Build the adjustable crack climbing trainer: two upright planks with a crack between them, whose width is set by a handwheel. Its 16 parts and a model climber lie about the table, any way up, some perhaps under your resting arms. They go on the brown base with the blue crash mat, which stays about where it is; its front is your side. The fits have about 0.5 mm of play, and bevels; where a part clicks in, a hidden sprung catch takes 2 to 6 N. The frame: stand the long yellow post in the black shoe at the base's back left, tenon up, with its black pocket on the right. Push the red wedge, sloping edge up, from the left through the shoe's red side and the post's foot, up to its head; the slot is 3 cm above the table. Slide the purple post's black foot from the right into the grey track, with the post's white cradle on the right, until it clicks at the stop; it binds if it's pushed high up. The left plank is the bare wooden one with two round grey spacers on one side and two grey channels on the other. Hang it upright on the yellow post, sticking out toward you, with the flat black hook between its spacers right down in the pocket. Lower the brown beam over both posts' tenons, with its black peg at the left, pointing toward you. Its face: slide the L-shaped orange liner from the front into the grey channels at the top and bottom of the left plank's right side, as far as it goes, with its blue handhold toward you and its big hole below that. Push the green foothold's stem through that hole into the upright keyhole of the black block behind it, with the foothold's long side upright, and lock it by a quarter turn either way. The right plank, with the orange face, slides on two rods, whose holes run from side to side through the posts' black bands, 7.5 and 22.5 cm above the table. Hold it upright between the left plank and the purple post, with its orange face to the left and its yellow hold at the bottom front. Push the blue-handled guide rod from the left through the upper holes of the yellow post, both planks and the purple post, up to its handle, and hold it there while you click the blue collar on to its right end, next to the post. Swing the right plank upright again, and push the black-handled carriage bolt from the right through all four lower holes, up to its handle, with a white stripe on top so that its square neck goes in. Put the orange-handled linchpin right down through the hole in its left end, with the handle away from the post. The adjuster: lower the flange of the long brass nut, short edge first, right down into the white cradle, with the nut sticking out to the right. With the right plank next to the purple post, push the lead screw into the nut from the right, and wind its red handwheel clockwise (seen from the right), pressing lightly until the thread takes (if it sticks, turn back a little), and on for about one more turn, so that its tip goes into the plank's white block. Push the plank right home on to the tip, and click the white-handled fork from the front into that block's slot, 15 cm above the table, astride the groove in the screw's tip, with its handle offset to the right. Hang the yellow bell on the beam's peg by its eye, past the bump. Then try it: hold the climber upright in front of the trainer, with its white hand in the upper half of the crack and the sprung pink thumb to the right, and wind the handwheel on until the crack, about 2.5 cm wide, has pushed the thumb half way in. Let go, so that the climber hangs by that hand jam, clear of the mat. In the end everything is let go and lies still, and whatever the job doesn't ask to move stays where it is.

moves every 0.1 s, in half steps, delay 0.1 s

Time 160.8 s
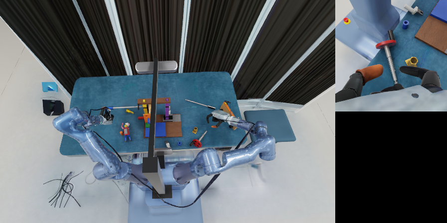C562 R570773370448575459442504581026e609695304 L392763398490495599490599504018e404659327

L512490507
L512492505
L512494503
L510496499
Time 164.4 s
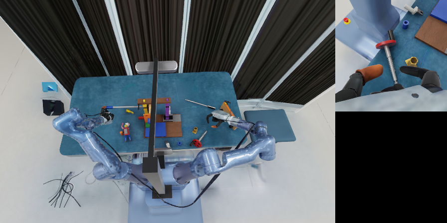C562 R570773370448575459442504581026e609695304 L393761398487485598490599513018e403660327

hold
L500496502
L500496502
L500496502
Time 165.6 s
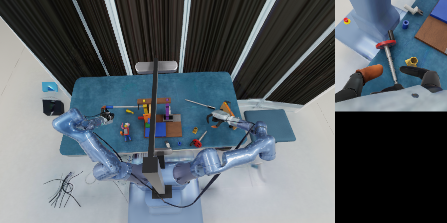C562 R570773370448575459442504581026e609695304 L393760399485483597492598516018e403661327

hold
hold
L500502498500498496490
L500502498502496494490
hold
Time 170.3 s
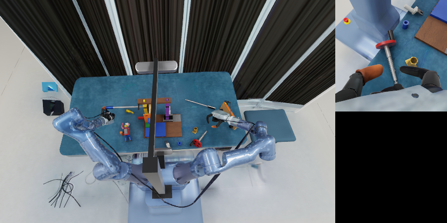C562 R570773370448575459442504581027e609695304 L393761398480483597495599516018e403661328

L522502501
L522502501
L524502503
L528500504500506498490
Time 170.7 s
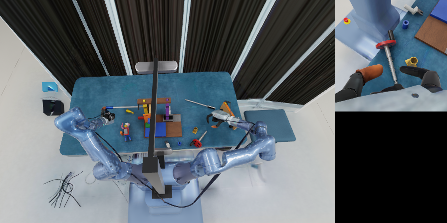C562 R570773370448575459442504581027e609695304 L393761398478483596495599516018e404661329

L528500504500506498490
L528500504500506498490
L526500503500508498490
L526502503500508498490
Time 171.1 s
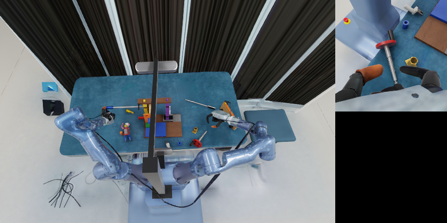C562 R570773370448575459442504581027e609695304 L393761398477484596495599516018e405660329

L526500505500508500490
L526500505502508500490
L526500505502508498490
L526502503500506498490
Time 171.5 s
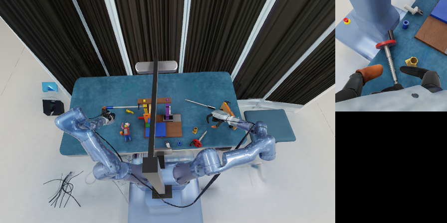C562 R570773370448575459442504581027e609695304 L393761398478483596495599516018e405661329

L526500503500508498490
L526500503500508498490
L520500503500508500490
L514498505500508500490
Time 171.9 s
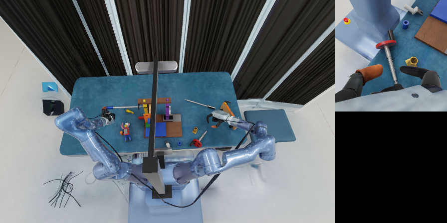C562 R570773370448575459442504581027e609695304 L393761398478484596495599516018e404661329

L508498502500506500490
L504498502
L500500500500500500490
hold
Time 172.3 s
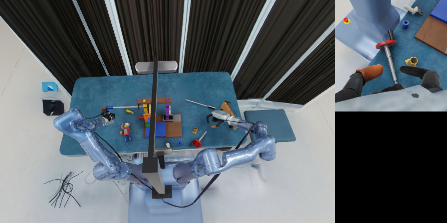C562 R570773370448575459442504581027e609695304 L393761398480484597495599516018e404661328

hold
hold
hold
L498500500500502500490
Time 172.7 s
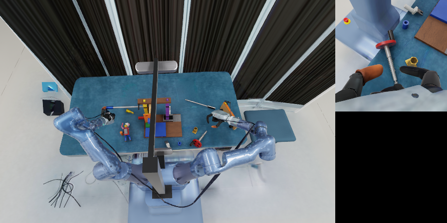C562 R570773370448575459442504581027e609695304 L393761398479484596495599516018e403661328

L496500500500504500490
L494502502508502498490
L494504502516498495490
L494506500510496495490
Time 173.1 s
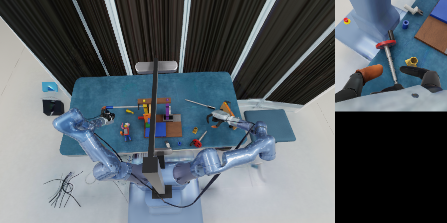C562 R570773370448575459442504581027e609695304 L393761398481478596497598521018e402662328

L494506498
L494502500
L494500500
L494500498
L494500498
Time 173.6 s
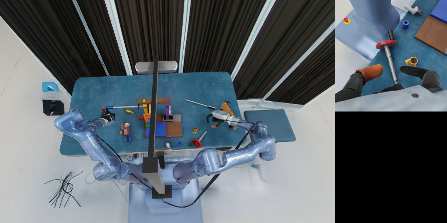C562 R570773370448575459442504581027e609695304 L393762398480478595498597522018e402664330

L494500500
L496500500
hold
hold
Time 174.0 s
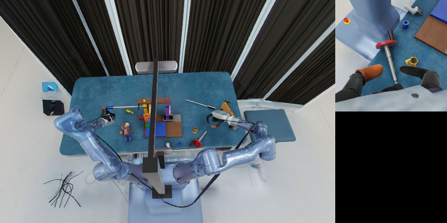C562 R570773370448575459442504581027e609695304 L392762398480478595498597522018e401665330

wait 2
L500500500504500500490
L502498500508500498490
L506502498
L510502499
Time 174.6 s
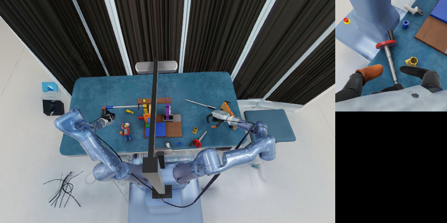C562 R570773370448575459442504581027e609695304 L393761398479475594498597526018e401666330

L512500501
L514498503
L514500501
L514500501
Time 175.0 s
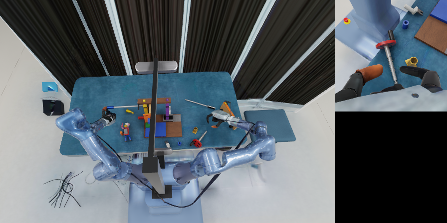C562 R570773370448575459442504581027e609695304 L394761398479475594498597526018e402666331

L516500501
L520500501
L518500501
L516500503
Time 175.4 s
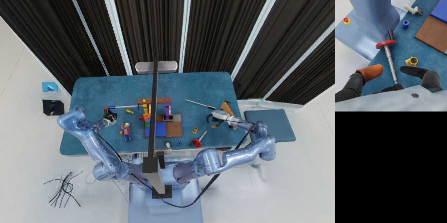C562 R570773370448575459442504581027e609695304 L397762398479475594498597526018e404666332

L516500503
L516500501
L514500501
L516500501
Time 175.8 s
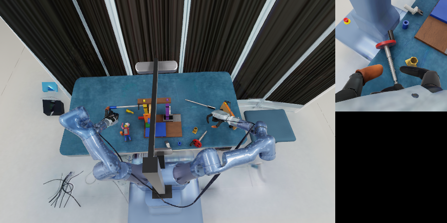C562 R570773370448575459442504581027e609695304 L398761398478475594498597526018e405666333

L520500501
L524500501
L528500504
L534500504500508500490
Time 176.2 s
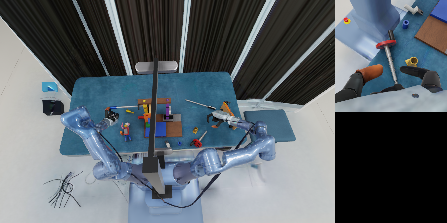C562 R570773370448575459442504581027e609695304 L398761398476475594497597525018e407665334

L538500504500508500490
L500500500500500500490
hold
hold
